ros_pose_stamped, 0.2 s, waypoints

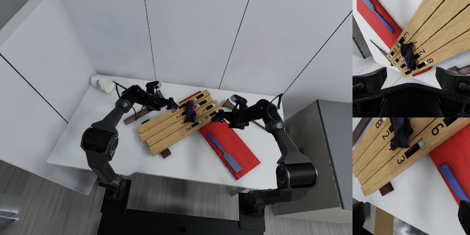R 295 -136 229, 12 55 -83, 8 -83 -55, 100. L 357 119 208, 22 -60 -77, 18 80 -57, 100. Camera -152 46 1089, 46 3 -89, 10 -99 2
right_pose: {position: {x: 0.2953, y: -0.1357, z: 0.2288}, orientation: {x: -0.955, y: -0.021, z: -0.068, w: 0.287}}
right_gripper: {position: 0.0998}
left_pose: {position: {x: 0.3568, y: 0.1192, z: 0.2081}, orientation: {x: 0.050, y: 0.939, z: -0.313, w: 0.136}}
left_gripper: {position: 0.0998}

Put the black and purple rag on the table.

right_pose: {position: {x: 0.3035, y: -0.1372, z: 0.2289}, orientation: {x: -0.956, y: -0.036, z: -0.075, w: 0.282}}
right_gripper: {position: 0.0596}
left_pose: {position: {x: 0.3579, y: 0.1147, z: 0.2059}, orientation: {x: 0.050, y: 0.943, z: -0.303, w: 0.130}}
left_gripper: {position: 0.0864}
